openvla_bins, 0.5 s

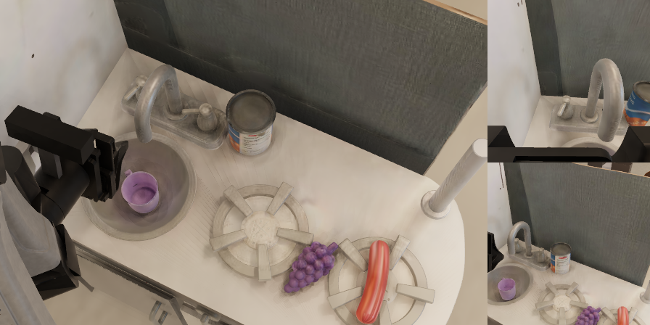R -178 -25 878, 37 -70 61, 92 35 -16, 42. Camera 883, 0 -37 -93

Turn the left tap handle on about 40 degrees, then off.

133 101 148 131 138 129 118
